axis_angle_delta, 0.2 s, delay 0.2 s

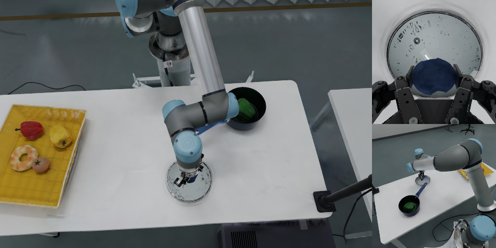R 593 411 53, 0 0 -100, 99 -17 0, 62. Camera 833 543 1022, -39 -22 -89, -46 89 -2

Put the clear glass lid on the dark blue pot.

position: 0.1 0.0 3.6; rotation: 0.56 -0.83 -0.04 0.3; gripper: 2.2
